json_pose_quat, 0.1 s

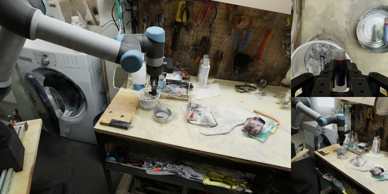R 733 -67 113, 3 5 -100, -42 -91 -6, 13. Camera 391 -807 668, 30 75 -59, 93 -37 0
{"arm": {"position": [0.733, -0.067, 0.113], "rotation": [0.028, -0.976, 0.216, -0.008], "gripper": 0.013}}

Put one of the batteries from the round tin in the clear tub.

{"arm": {"position": [0.725, -0.019, 0.079], "rotation": [0.049, -0.975, 0.216, -0.011], "gripper": 0.000}}
